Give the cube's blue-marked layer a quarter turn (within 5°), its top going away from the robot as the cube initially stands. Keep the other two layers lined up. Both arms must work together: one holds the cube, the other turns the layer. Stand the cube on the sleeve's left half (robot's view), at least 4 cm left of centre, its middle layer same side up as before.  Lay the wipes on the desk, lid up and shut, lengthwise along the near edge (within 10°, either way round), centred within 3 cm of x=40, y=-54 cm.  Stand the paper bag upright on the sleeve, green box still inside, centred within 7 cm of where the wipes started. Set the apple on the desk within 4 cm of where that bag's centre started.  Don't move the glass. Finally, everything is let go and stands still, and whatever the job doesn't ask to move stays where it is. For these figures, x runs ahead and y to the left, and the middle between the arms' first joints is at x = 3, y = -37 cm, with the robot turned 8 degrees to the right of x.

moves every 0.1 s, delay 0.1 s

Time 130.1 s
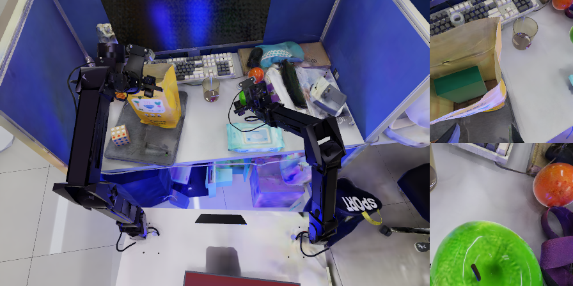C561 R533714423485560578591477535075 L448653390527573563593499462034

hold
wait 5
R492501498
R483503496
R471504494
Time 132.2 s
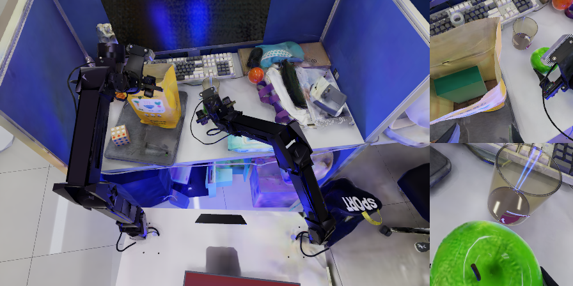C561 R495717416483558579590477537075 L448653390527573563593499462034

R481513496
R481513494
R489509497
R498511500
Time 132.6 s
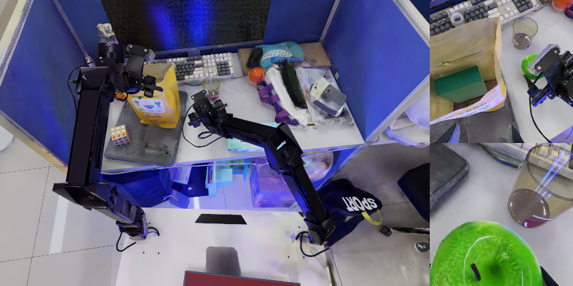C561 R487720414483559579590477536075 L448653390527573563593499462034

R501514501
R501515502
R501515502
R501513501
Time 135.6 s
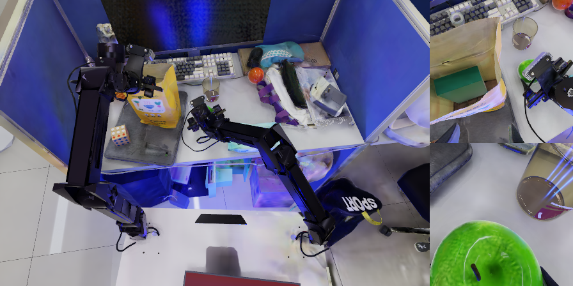C561 R486728415485559579591476535076 L448653390527573563593499462034

R500501500500500500512
hold
hold
hold
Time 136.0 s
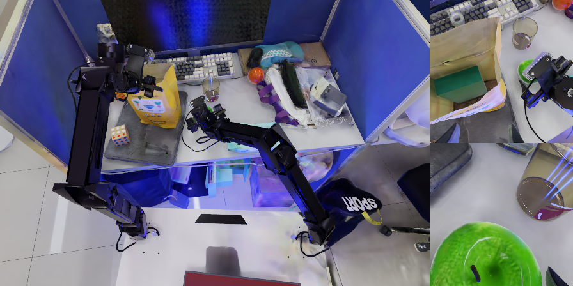C561 R486728415485559580591476535087 L448653390527573563593499462034

hold
R501498496
R502495492
R503488485
R503477482
R503466479
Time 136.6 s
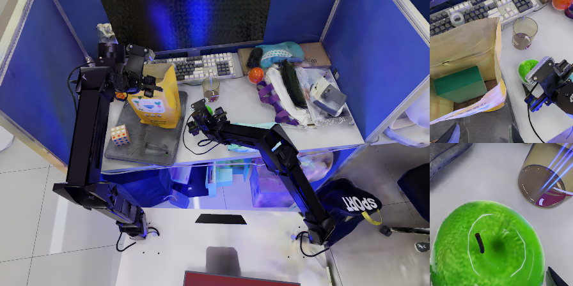C561 R488728410485560578590475536087 L448653390527573563593499462034

R505460477
R506449476
R506441477
R505460485
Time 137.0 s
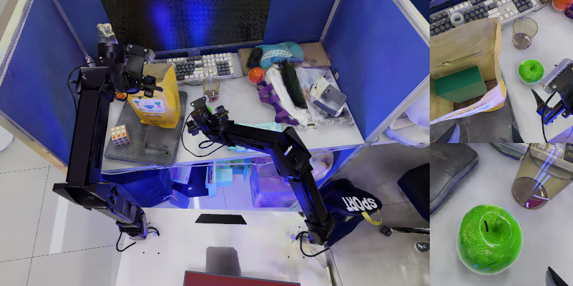C561 R488713402484559579590476535087 L448653390527573563593499462034

R504484494
R503500498
R502501499
hold
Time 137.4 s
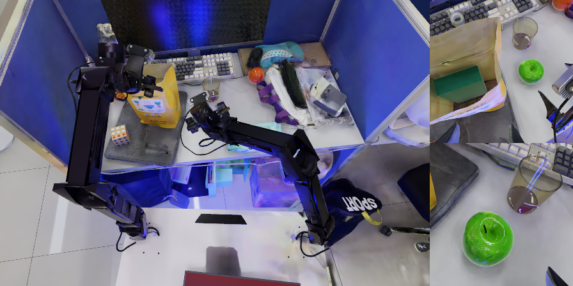C561 R489705400484558580591476535087 L448653390527573563593499462034

hold
hold
hold
hold
hold
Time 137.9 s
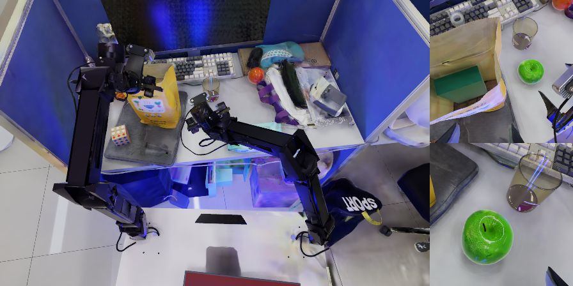C561 R489705400485559579590476535087 L448653390527573563593499462034

hold
hold
hold
hold
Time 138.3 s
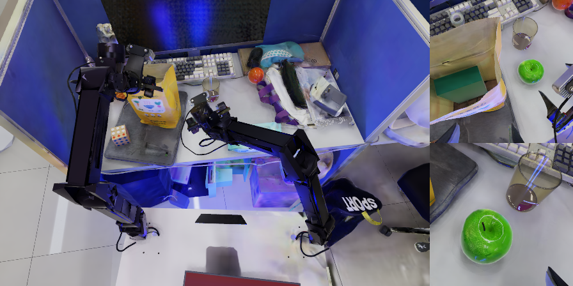C561 R489705400485559579590476535087 L448653390527573563593499462034

hold
hold
hold
hold
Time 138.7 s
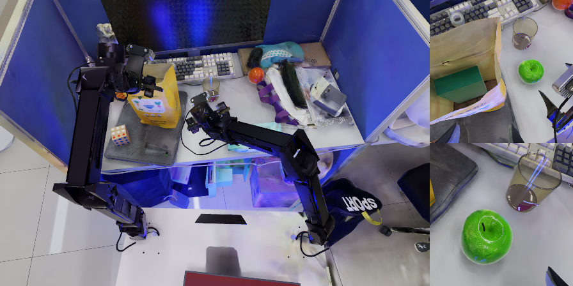C561 R489705400485559579590476535087 L448653390527573563593499462034

done
